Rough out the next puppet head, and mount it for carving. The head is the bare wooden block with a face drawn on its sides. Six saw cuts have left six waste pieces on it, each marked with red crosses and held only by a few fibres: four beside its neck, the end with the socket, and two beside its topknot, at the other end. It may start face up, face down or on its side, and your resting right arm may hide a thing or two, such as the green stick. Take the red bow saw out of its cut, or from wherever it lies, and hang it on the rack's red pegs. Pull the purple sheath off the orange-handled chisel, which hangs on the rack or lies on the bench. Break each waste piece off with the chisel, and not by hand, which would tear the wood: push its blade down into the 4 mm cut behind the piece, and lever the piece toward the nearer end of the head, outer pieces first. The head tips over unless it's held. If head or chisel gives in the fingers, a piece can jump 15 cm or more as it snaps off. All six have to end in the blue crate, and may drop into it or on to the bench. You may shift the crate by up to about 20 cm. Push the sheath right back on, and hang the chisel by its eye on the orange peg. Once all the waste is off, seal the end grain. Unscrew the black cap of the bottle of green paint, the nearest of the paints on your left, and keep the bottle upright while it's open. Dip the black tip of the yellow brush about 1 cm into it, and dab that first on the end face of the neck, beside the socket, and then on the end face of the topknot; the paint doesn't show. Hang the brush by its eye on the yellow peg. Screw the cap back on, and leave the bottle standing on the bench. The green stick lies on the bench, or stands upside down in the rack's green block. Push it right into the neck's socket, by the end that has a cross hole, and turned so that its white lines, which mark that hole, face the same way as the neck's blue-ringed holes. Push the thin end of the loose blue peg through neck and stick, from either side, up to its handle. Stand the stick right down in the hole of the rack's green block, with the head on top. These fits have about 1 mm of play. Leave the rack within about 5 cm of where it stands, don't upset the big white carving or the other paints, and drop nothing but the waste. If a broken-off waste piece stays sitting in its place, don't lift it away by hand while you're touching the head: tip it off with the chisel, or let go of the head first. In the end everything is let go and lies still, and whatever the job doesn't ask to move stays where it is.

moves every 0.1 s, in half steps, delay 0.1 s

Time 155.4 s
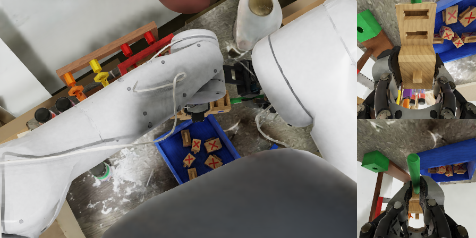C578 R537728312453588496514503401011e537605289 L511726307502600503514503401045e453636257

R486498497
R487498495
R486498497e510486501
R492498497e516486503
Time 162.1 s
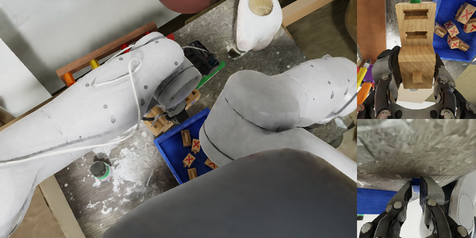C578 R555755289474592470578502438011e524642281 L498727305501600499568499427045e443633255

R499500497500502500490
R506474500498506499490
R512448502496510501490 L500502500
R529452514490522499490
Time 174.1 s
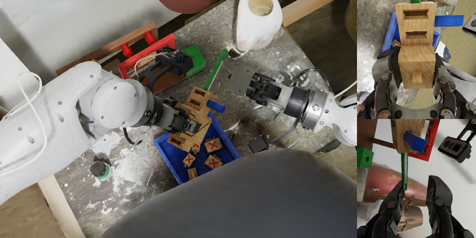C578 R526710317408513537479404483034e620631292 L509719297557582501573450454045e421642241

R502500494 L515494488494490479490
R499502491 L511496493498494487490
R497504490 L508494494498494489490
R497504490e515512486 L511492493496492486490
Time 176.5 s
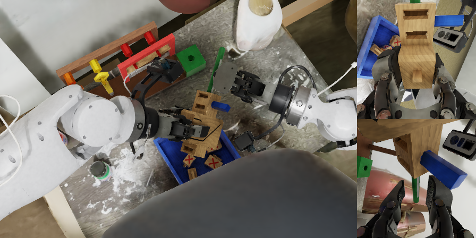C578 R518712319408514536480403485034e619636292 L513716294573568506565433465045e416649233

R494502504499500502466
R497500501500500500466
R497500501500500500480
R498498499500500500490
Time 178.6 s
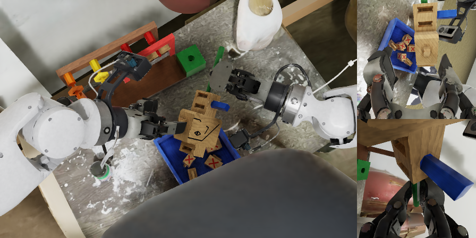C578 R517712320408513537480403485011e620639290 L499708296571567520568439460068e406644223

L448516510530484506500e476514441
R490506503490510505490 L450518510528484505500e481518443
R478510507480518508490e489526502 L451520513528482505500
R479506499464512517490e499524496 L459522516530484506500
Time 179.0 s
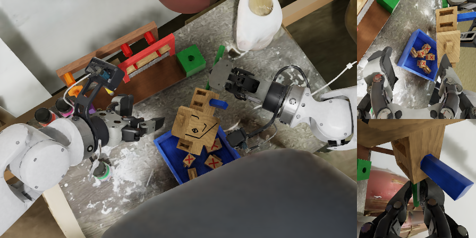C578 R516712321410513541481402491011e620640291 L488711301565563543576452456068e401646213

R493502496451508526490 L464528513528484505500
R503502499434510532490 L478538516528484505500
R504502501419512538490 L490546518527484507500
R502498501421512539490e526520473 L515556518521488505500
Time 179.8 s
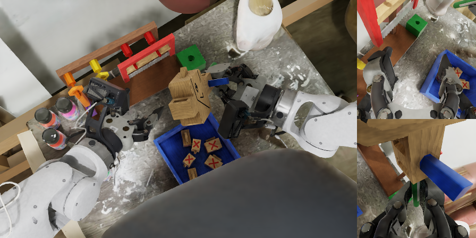C578 R514713320410512543525435572011e624646286 L488725311550545574587474457068e407659212

R502500501445508526490 L550550515508496503500
R502498501449508527490 L550550515508496503500
R501500498449508527490 L548550514506494502500
R495512521468512519490 L530534504
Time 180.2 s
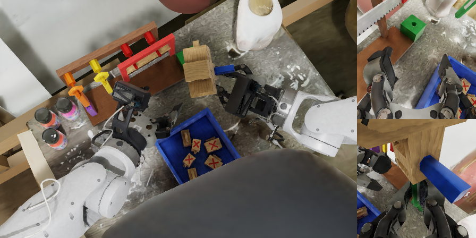C578 R513713320410512543539475589011e625648284 L498733315547540579588478459068e416669216

R489522545487518513490 L509516499
R479530554494522511490 L496506501
R477534556494522511490 L498504499
R481524538495514509490e469542504
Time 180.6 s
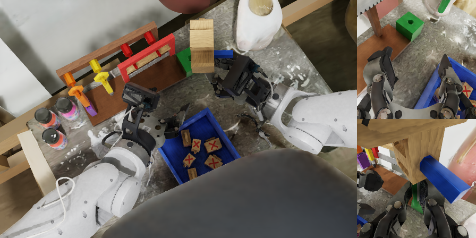C578 R511717329416509554553490584011e620654286 L500736316546540579589478460068e419672217

R482522534495514509490e473538499 L498504499
R485524537493516508490 L498504499
R484522535496514507490
R487514527498512506490
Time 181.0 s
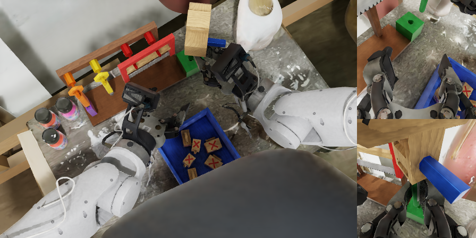C578 R508721338423507563563496578011e614661287 L500736316546540579589478460068e420672217

R492516516499508504490
R495518509
R498520506499502502490
R496516505
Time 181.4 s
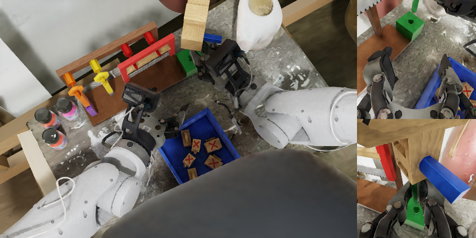C578 R507725341426505567567498574011e610665287 L500736316546540579589478460068e420672217

R496514505499502502490
R497510503
R497510501
R500512500
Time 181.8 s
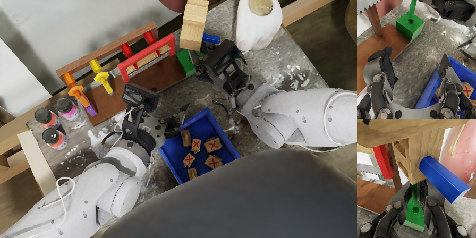C578 R506727342427505568568499574011e608667287 L500737316546540579589478460068e420672217

R500508500
R500504500
hold
hold
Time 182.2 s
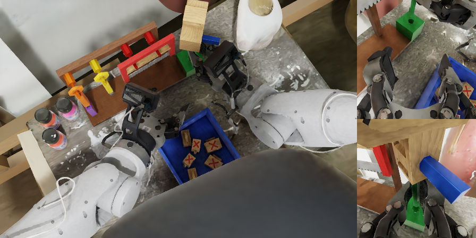C578 R506729342427505568568499574011e607667287 L500737316546540579589478460068e420672217

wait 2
R501506498498500499490
R501514496497500497490
R501514496
R501512498
R503512499
R501510498
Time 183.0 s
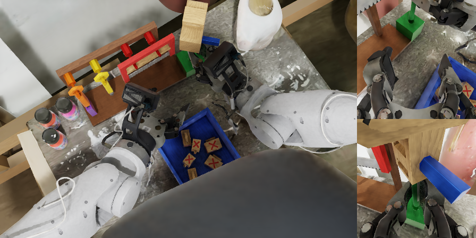C578 R506731342427507568568499573011e606668287 L500737316546540579589478460068e420672217

R501510498
R499510497
R501514498
R501516498
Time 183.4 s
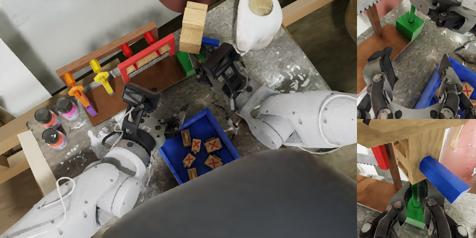C578 R506732342427506568568499574011e606669287 L500737316546540579589478460068e420672217

R501516498
R501516496
R504514495
R504514495
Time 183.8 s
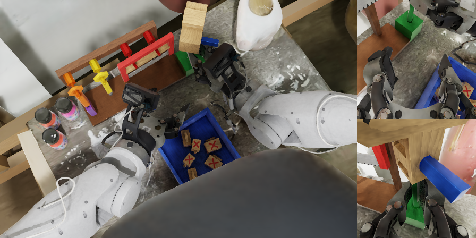C578 R506732342427505568568499574011e605669287 L500737316546540579589478460068e420672217

R503508497
R503506499
R503508499
R503506499
R503506497
R503504497
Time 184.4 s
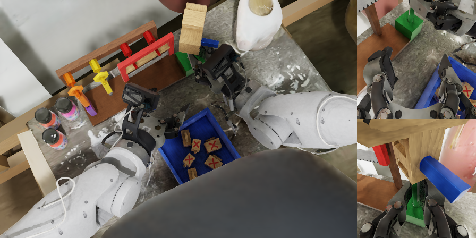C578 R506734342427506568568499574011e605670287 L500737316546540579589478460068e420672217

R503504499
R503504499
R503504499
R503504499
R503504499
R503504499
R503504499
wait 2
R501510498
R500516500
R500514500
R500512500
R500512500
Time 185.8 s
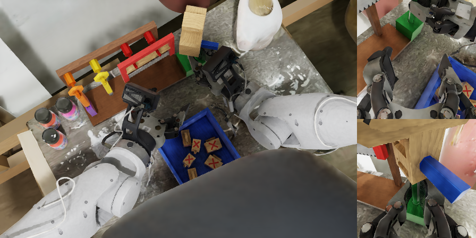C578 R506736342427507567568499574011e604671286 L500737316546540579589478460068e420672217

R500512500
R500512500
R500514500
R500508500
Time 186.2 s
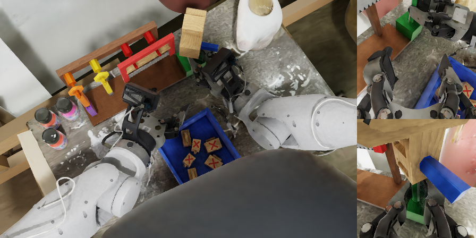C578 R506739342427507567568499574011e602672286 L500737316546540579589478460068e420672217

hold
hold
hold
R500506500
R500508500
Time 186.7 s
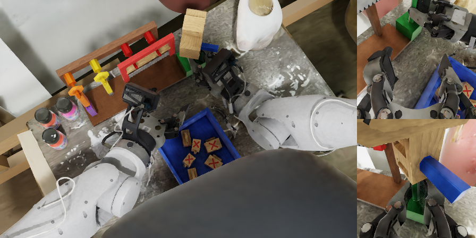C578 R506739342427506568568499574011e602673286 L500737316546540579589478460068e420672217

R500508500498500499524
R500508500498500499524
R503508499499500497518
R506508500
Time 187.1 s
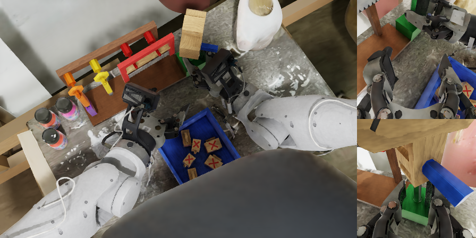C578 R505739342426506567567500574031e601673286 L500737316546540579589478460068e420672217

R506508500
R506508502
R506508502
R520506486
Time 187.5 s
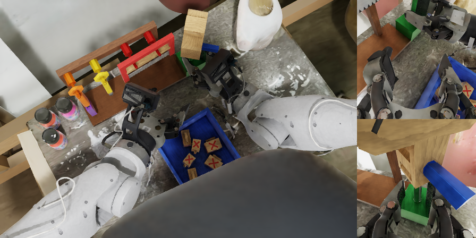C578 R505739342426506567567499574033e602673285 L500737316546540579589478460068e420672217

R535506472
R542504464
R537502466
R529500472
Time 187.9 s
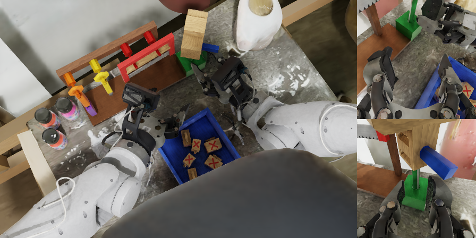C578 R512740337427507568568499574033e606672284 L500737316546540579589478460068e420672217

R520494479
R517494482
R513496486
R511496487
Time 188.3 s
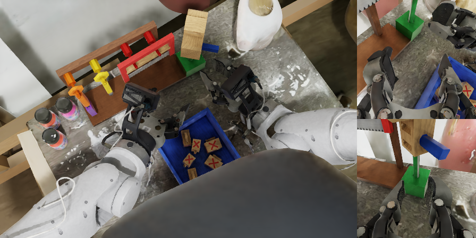C578 R516740333427508568568499574033e610670283 L500737316546540579589478460068e420672217

R510494489
R510494489
R510496491
R507496492
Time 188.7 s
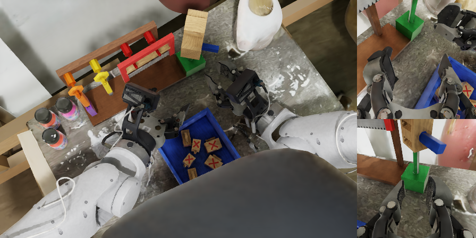C578 R519739331427508568568499574033e612670282 L500737316546540579589478460068e420672217

R502496494
R499496497
R498494499
R498494499
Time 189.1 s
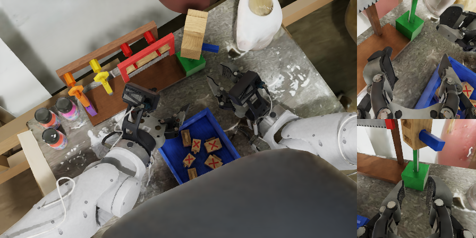C578 R519739330427508568568499574033e613669282 L500737316546540579589478460068e420672217

R498496499
R496496499
R496496499
R496496499
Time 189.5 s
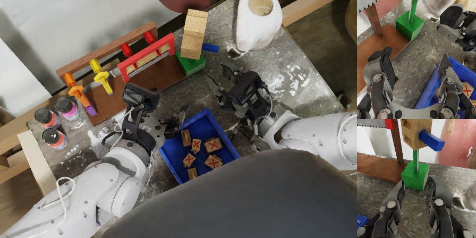C578 R519739330427508568568499574033e613669282 L500737316546540579589478460068e420672217

R498496499
R498496499
R498496499
R498496499
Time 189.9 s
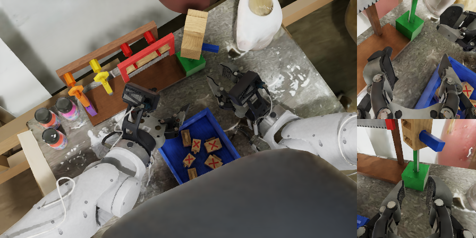C578 R519739330427508568568499574033e613669282 L500737316546540579589478460068e420672217

R498496499
hold
hold
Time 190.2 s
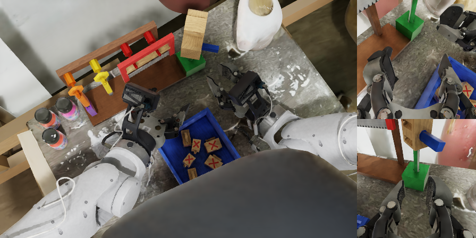C578 R519739330427508568568499574033e613669282 L500737316546540579589478460068e420672217

hold
hold
hold
hold
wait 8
done
